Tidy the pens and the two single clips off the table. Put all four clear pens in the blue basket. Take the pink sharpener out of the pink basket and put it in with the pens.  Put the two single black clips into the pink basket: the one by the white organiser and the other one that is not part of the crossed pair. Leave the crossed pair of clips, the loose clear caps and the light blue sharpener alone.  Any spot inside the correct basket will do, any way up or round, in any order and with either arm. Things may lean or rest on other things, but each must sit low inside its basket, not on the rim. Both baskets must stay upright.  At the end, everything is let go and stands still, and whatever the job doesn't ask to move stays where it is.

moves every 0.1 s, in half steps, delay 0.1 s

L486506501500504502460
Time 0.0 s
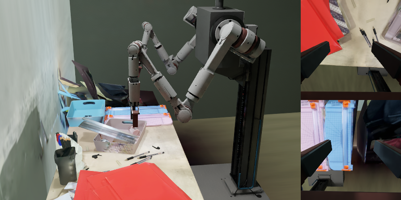C520 R475657800476597497491501600078e536651828 L477651593499600497487503599078e531639596 E500556

R506506501 L470512503502510504460
R506506501 L451530503503516506460
R504504500 L435546504503520508476
R502504500 L419562504503526510491
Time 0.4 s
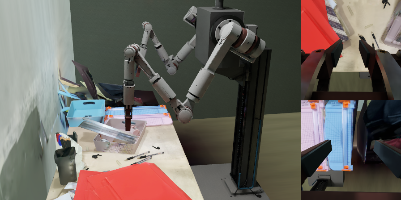C520 R475657800476597497491501600078e535651828 L469655593495600498495501600031e531639593 E500556

R502504500 L409574503505530513500
L407580503503528512500
L407582503501528512500
L409582503501528512500
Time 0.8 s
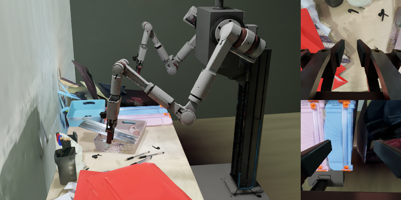C520 R475657800476597497491501600078e535651828 L448671594485599502517500599026e533639588 E500556

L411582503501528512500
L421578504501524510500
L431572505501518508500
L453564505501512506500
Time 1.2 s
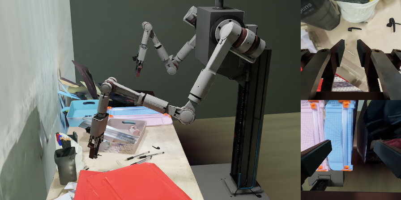C520 R475657800476597497491501600078e535651828 L428691593476597506538504593026e532637586 E500556

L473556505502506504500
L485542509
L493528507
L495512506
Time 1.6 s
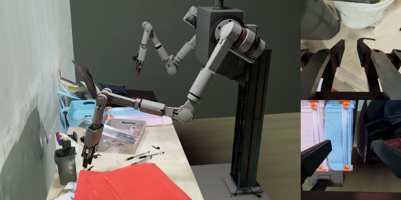C520 R475657800476597497491501600078e535651828 L424699594475596507540504592026e531636587 E500556

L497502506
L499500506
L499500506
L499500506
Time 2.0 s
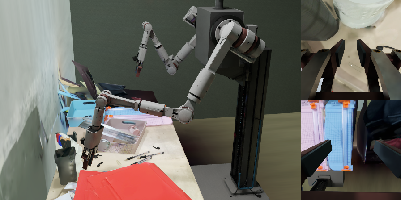C520 R475657800476597497491501600078e535651828 L424701594475597507540504592026e531636587 E500556

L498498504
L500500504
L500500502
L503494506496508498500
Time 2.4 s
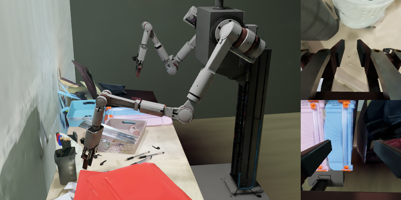C520 R475657800476597497491501600078e535651828 L424701594475597507540504592026e530636587 E500556

L507486509494518497500
L509484515492532497500
L512486519488542497500
L516488524486552495500
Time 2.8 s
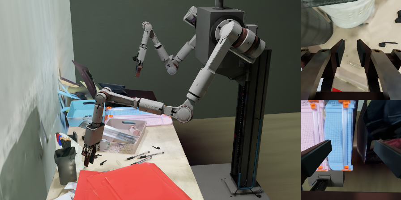C520 R475657800476597497491501600078e535651828 L426699597479597506557507582026e529635586 E500556

L519488528485560492500
L517486530487562493500
L517488532487564493500
L517490530489564493500
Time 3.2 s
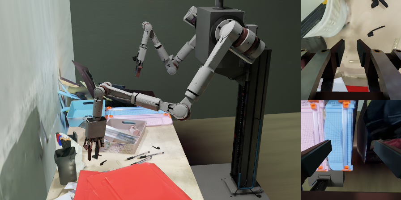C520 R475657800476597497491501600078e535651828 L430695605487599504591510540026e525630583 E500556

L519492530491564493500
L519494530491562491500
L517496530491562491500
L515500528495558491500
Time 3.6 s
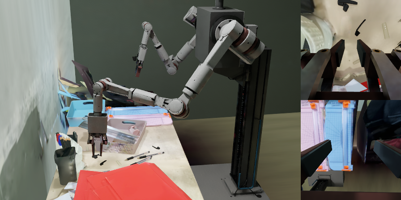C520 R475657800476597497491501600078e535651828 L435694611495600501599505491026e521625583 E500556

L516504526497552492500
L508522517496534496500
L505538511498520498500
L505534507500510498500
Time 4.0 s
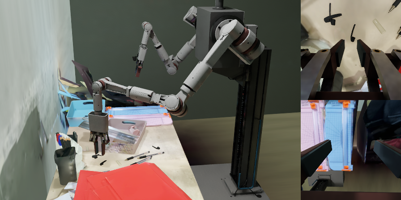C520 R475657800476597497491501600078e535651828 L437697615499600499593500465026e518623584 E500556

L502528502
L500514500
hold
hold
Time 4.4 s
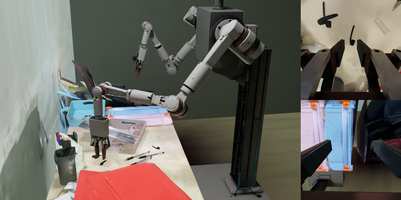C520 R475657800476597497491501600078e535651828 L437702615500600500593500462026e519624585 E500556

hold
L502512500
L506522499
L506526497
L504526498
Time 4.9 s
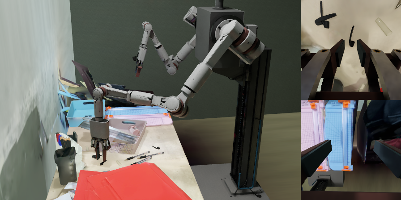C520 R475657800476597497491501600078e535651828 L438705615500600500593500462026e519625585 E500556

L504520500
L502516500
L500514498
L502514500
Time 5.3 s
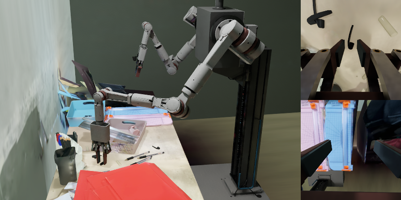C520 R475657800476597497491501600078e535651828 L438709615500600500593500462026e520626586 E500556

L502508500
hold
hold
hold
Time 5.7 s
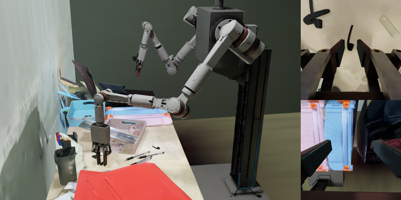C520 R475657800476597497491501600078e535651828 L438710615500600500593500462026e520626586 E500556

L500500500500500500482
L500500500500500500482
L500500500500500500490
L500500500500500500495
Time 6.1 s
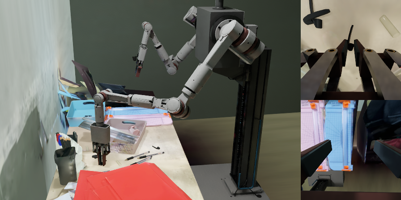C520 R475657800476597497491501600078e535651828 L438710615500600500593500462013e520626586 E500556

L500500500500500500495
L500500500500500500495
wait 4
L500484500
L500468502
L501442508
L505422513
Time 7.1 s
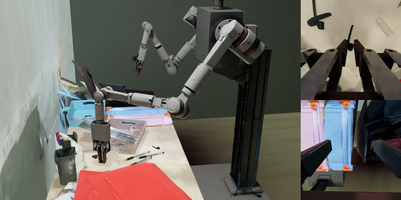C520 R475657800476597497491501600078e535651828 L439706616501600499592499461013e520626586 E500556

L511408533500494502490
L519400554500488502490
L531418577502486500490
L539436594502484500490
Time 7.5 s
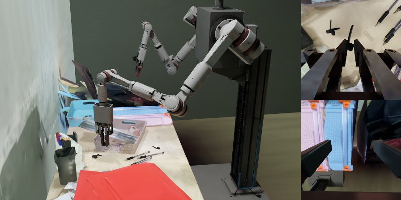C520 R475657800476597497491501600078e535651828 L443684626500600499595499470013e518625588 E500556

L542480603500484502490
L542520607500484502490
L531562577502492498490
L516592546502498498490
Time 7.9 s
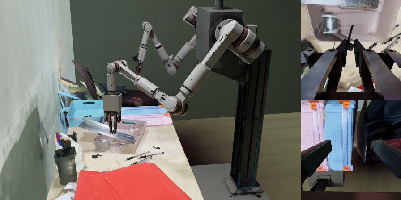C520 R475657801476597497491501600078e535651828 L450684645499600500598501480013e519629597 E500556

L508590521
L505576511
L503558506
L504544504
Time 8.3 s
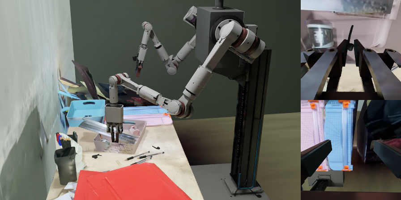C520 R475657801476597497491501600078e536651828 L452703650500600500598500481013e523634601 E500556

L502534504
L502526502
L500514500
L500504500
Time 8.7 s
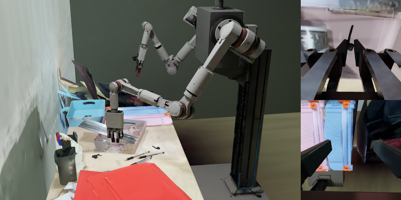C520 R475657801476597497491501600078e536651828 L452708650500600500598500481013e524636602 E500556

hold
hold
L500500500500500500514
L500500500500498500513
L508486501500494500510
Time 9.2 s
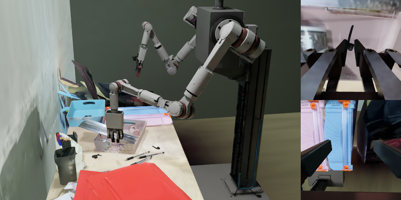C520 R475657801476597497491501600078e536651828 L452708650500600500598500481019e524636602 E500556

L518474502500492500500
L536458506500480500500
L552446505500470500500
L569434509500462502500
